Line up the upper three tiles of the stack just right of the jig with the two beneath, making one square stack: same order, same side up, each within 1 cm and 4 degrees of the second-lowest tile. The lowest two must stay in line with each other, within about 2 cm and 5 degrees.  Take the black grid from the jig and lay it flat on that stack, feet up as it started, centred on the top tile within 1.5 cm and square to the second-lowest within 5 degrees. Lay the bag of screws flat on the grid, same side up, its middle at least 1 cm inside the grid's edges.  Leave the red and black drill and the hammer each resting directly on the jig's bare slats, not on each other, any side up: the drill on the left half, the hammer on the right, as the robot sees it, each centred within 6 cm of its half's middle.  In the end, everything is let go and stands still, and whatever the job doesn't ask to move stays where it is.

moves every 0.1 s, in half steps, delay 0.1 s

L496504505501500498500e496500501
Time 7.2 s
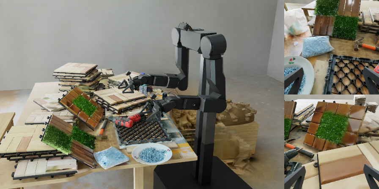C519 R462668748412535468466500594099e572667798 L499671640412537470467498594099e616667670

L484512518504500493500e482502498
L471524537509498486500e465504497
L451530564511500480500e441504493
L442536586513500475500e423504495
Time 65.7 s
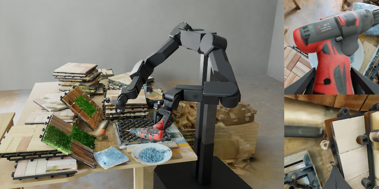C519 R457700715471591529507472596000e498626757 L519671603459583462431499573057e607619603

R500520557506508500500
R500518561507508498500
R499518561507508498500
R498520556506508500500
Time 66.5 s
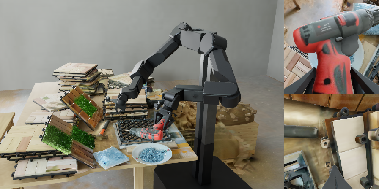C519 R458700717471591528506473596000e498628761 L519671603459583462431499573057e607619603

R498520550509508499500
R498520550509508499500
R498520550509508499500
R498520550509508499500
R498520550509508499500
R498520550509508499500
R498520550509508499500
R498520550509508499500
R500500500500500500500
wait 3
R500488494496498499500
R499472483492498497500
R496466486488492498500
R489460488485486501500
R487458494485484501500
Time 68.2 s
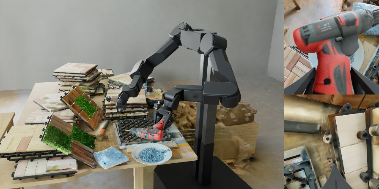C519 R459698716473593524503476597000e497627764 L519671603459583462431499573057e607619603

R492460493483482501500
R494452487479476499500e490494560
R496446488477474501500
R496444494474474502500
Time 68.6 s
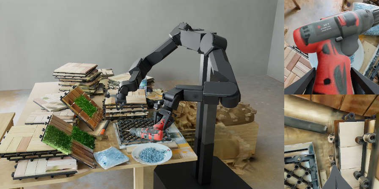C519 R457690715472596507487489599000e494625776 L519671603459583462431499573057e607619603

R506446496473470497500
R506448500473470497500
R507452504473470499500
R511462529477470505540
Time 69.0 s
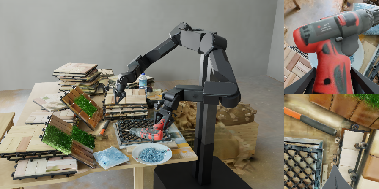C519 R456680715474596486469505595000e494623790 L519671603459583462431499573057e607619603

R516474554480470510540
R518486573483474513540
R516490577486478516540
R518492554490482511540
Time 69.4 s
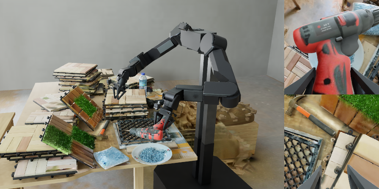C519 R456675725470590468449513585050e499622809 L519671603459583462431499573057e607619603

R518490553490482509540
R515486556487478515526e545488580
R514492559492484512512e543490572
R509498568494486513500
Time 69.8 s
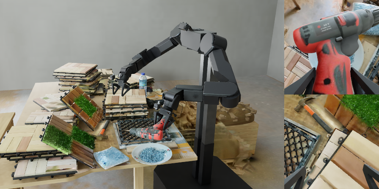C519 R458673736467584457437514576098e506618825 L519671603459583462431499573057e607619603

R510486558488478517500
R509492560492486512500
R508498570494488511500
R514492559489478513500
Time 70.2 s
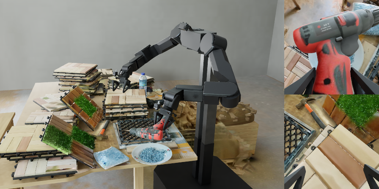C519 R459671748464576447426511566099e513612838 L519671603459583462431499573057e607619603

R508500564495484509500
R498508582504488508500
R499508578504482506500
R502514583509482505500
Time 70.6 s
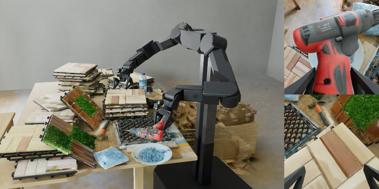C519 R462668757469570436415509552099e518605846 L519671603459583462431499573057e607619603

R494520593516484503500
R500522589519480500500
R495516570516486501500
R485504571516486503500
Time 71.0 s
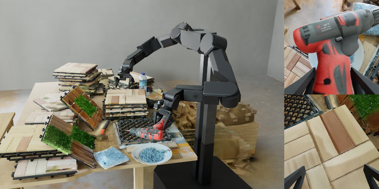C519 R464672772478576438408505538099e521598851 L519671603459583462431499573057e607619603

R492502575516478501500
R487506571515486501500
R483506575516486503500e506490506
R494506576518480502500e503492503
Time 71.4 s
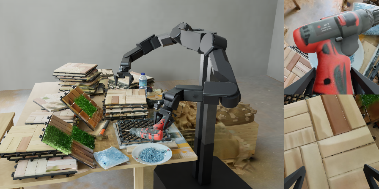C519 R465673784488582444403502523099e521595852 L519671603459583462431499573057e607619603

R487502563512488502500
R490506560512488502500
R488498555512488502500
R487498551510492501500
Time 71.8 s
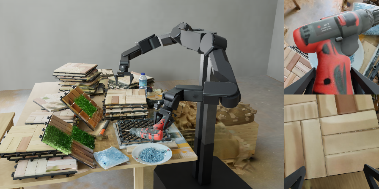C519 R466675795496586450401501510099e521594852 L519671603459583462431499573057e607619603

R490500543509492503500
R494500532506496502500
R494496525504496501500
R494496525506494502500
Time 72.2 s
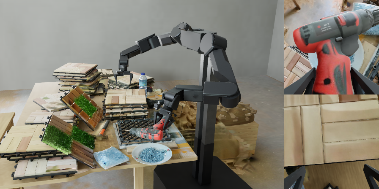C519 R466676801498588453400500504099e521593852 L519671603459583462431499573057e607619603

R492496525506496502500
R492496523506496502500
R494498523506496502500
R495498521506496502500
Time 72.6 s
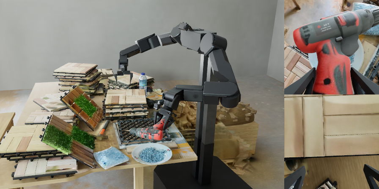C519 R466676805500590456400500500099e521593852 L519671603459583462431499573057e607619603

R494498519
R494496513
R494496511
R495496509
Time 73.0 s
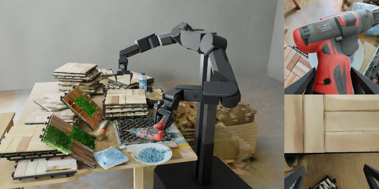C519 R466676806501590457400500498099e521592852 L519671603459583462431499573057e607619603

R495496509
R495496509
R495496509
R496496507
R497498503
hold
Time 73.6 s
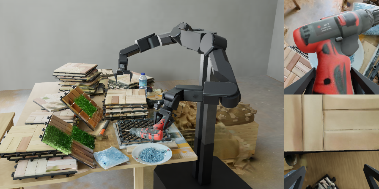C519 R465676807500591458400499498099e521592852 L519671603459583462431499573057e607619603

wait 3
R498526499
R498552499
R502576494
R511590487498498493500
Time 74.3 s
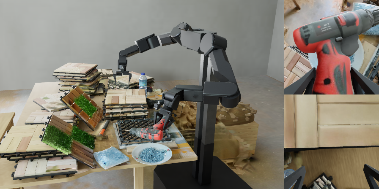C519 R462679809497591458400496499099e520593851 L519671603459583462431499573057e607619603

R520572492499500491500
R514566496500502494500
R511572497
R514578496500500494500
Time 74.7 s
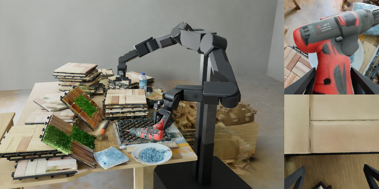C519 R462691809498591458400497498099e516600847 L519671603459583462431499573057e607619603

R520570490499498491500
R516544478
R516524465501504496500
R518512447
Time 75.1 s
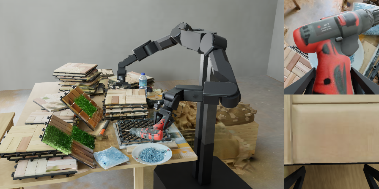C519 R462700808500591459400499499099e513605843 L519671603459583462431499573057e607619603

R519510437494496498500
R515508436492494497500
R514508439492494497500
R512510434491492497500
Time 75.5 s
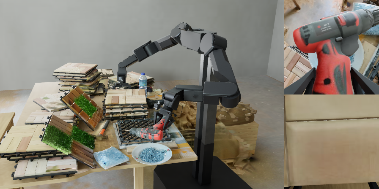C519 R462700805499593462400499501100e514606842 L519671603459583462431499573057e607619603

R507508429489490496500
R505510423489488496500
R498508423490486499500
R495506427490486499500
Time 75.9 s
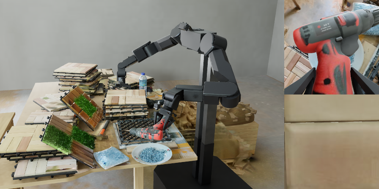C519 R462701801502592462400500497100e512607840 L519671603459583462431499573057e607619603

R496504429490488499500e484526472
R495504433492490499500e487524475
R497504434489490501500
R500506439490492499500
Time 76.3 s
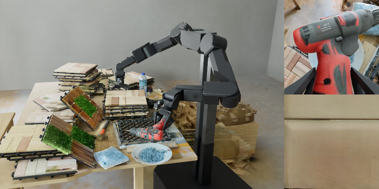C519 R460701798503592462400501493100e510609838 L519671603459583462431499573057e607619603

R498504438492490499500
R496502437492490499500
R500502439492490499500
R501504446492492499500
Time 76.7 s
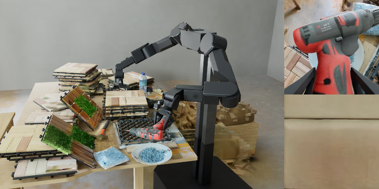C519 R459701796504592462401500490100e508609836 L519671603459583462431499573057e607619603

R506504451492494499500
R505504453492494499500
R507504454492494497500
R507504454492494497500
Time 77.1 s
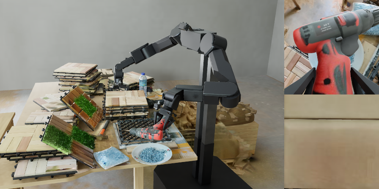C519 R458701795504592461401500490100e508609835 L519671603459583462431499573057e607619603

R506504458494494500500
R506502464494496500500
R507502466494496498500
R509502467494496498500
R509502467494496498500
R509502467494496498500
R507502466494496500500
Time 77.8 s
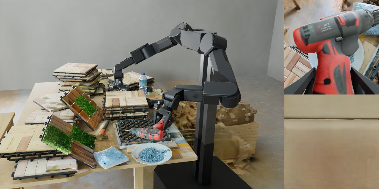C519 R458701794505592461401500489100e508610834 L519671603459583462431499573057e607619603

R507502466494496500500
R509502467492496497500
R509502467494496498500
R509502467494496498500
R509502467492496499500
R509502467492496499500
R508502469494496498500
R508500469494496498500
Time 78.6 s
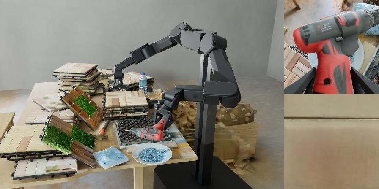C519 R458701794505592461401500489100e508610834 L519671603459583462431499573057e607619603

R508502469494496498500
R504498489494498500500
R501496509494498500500
R501468523
R496440537501502498500
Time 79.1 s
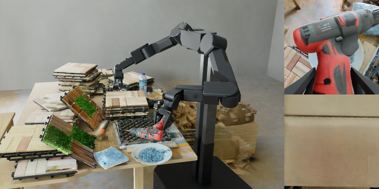C519 R459701794505591459401500488100e508609835 L519671603459583462431499573057e607619603

R493400534
R487378532501506504500
R497396520500514506500
R510428514502520507500
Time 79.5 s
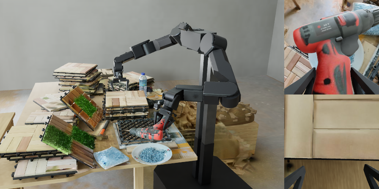C519 R458681794505590456400501492100e512602842 L519671603459583462431499573057e607619603

R537464504503524503500
R559488499505530497500
R569492496506532496500
R568484487503532497500
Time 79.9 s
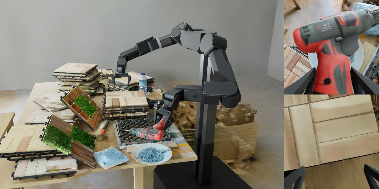C519 R462676790494590456401500513100e518598849 L519671603459583462431499573057e607619603

R571484484503532497500
R572484480503532497500
R571482477503532497500
R569480477503530497500
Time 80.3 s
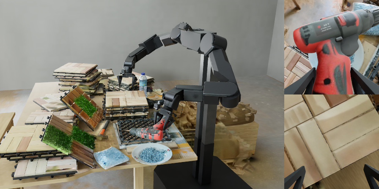C519 R472674784482590460408500540100e525595854 L519671603459583462431499573057e607619603

R567482476503530497500
R567484476503530497500
R568490474501530496500
R566496472499530496500
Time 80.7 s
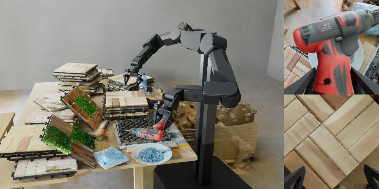C519 R481671778472590467422499563100e528596856 L519671603459583462431499573057e607619603

R568508466499530496500
R570514462499528497500e510574482
R572518463500530494500e511586474
R569518464498532493500
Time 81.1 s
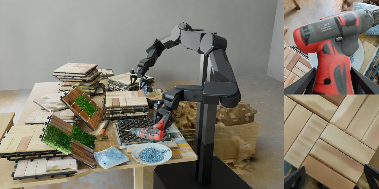C519 R491672771464590476442499581100e528607852 L519671603459583462431499573057e607619603

R561512463499532497500
R572522469502532494500
R568524466498528493500
R558520473500524494500
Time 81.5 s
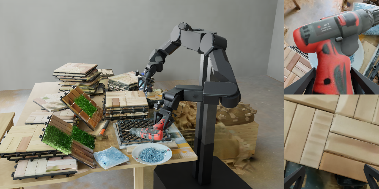C519 R501674763458590485466500594100e527626841 L519671603459583462431499573057e607619603

R535514489503516497500
R520510490503510499500e504532470
R510506501506516502500e510530476
R514520509506514496500
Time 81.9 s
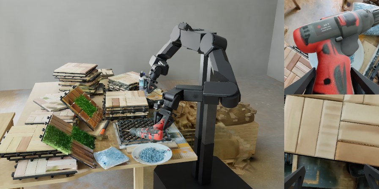C519 R508674757457589487477503597100e525636831 L519671603459583462431499573057e607619603

R515528511508508494500
R515524518508510494500
R508520515507506498500e540522507
R501514515508504501500e552524513
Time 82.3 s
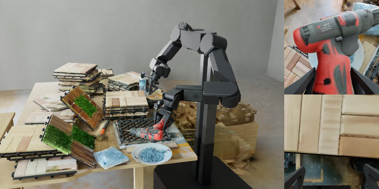C519 R510675755458590489482503598100e527640827 L519671603459583462431499573057e607619603

R507518523507510498500
R503514522509508499500
R502512520509508499500e587534512
R509516518509510497500e680574493
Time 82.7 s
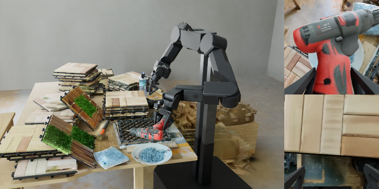C519 R510675755456589489482503598100e538646825 L519671603459583462431499573057e607619603

R524526516505520491500e775604422
R521524518503526491500e708568409
R511520525503520492500
R499516529509504497500
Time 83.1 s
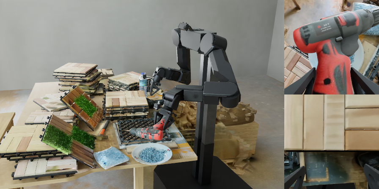C519 R514676753458590492490505599100e576662813 L519671603459583462431499573057e607619603

R497516528509500497500
R498514525509500497500
R500516525509500497500e506494513
R503516522508502496500
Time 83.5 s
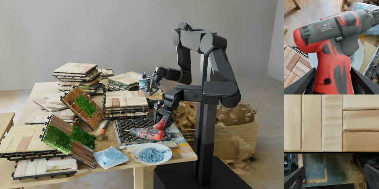C519 R513676754457590493490503600100e577662812 L519671603459583462431499573057e607619603

R508514513506500496500
R505510510
R502506507
R501502504
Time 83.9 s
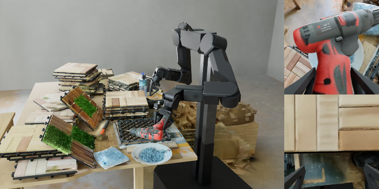C519 R513678756458591495491501600100e578662813 L519671603459583462431499573057e607619603

hold
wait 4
R502522501
R502544501
R508564503
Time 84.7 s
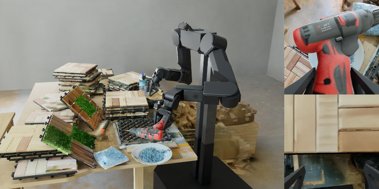C519 R513680756457590495491501600100e579661813 L519671603459583462431499573057e607619603

R506568502e527498496
R504566501e525500494
R506564500
R506552494
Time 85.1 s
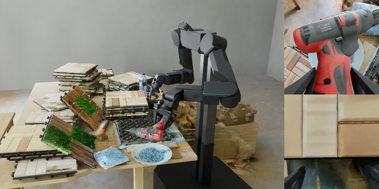C519 R513692757457590496491500600100e583660815 L519671603459583462431499573057e607619603

R506544496
R497528495
R489514494
R481504494
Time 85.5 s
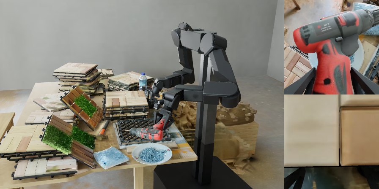C519 R513700758459591497491499600100e584660814 L519671603459583462431499573057e607619603

R475500494
R470494494
R469490492
R472492495
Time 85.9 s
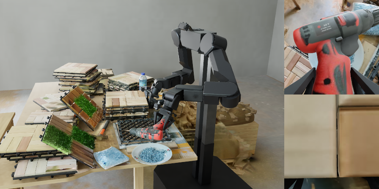C519 R512701758460592497491500600100e583661814 L519671603459583462431499573057e607619603

R474494496
R473492499499498504500
R472492497
R471492499
